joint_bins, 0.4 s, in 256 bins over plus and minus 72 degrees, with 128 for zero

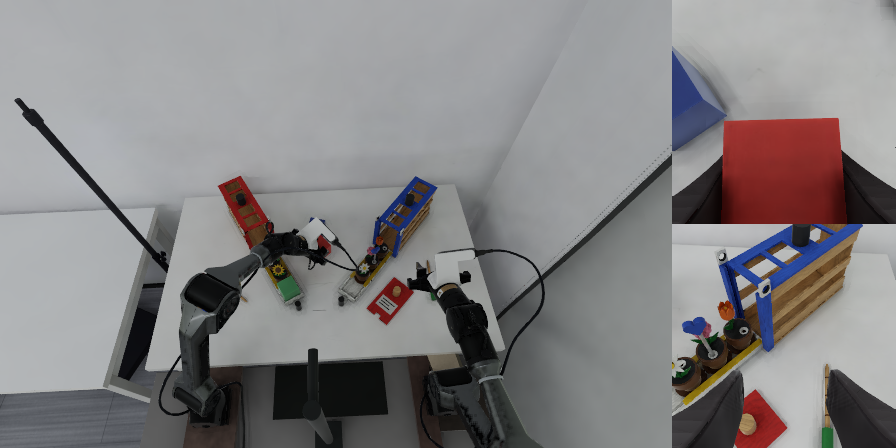R joints 6 43 -33 1 28 -1, 253 -270 226, 82 7 -57, 9 -100 0, 45. L joints -31 116 -77 -28 24 41, 417 12 61, 40 -42 -82, -77 -64 -5, 46. Camera -150 -37 1032, 56 -1 -83, -4 -100 -2

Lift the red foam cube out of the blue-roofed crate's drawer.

128 128 128 128 128 128 128 128 132 127 127 128 129 126
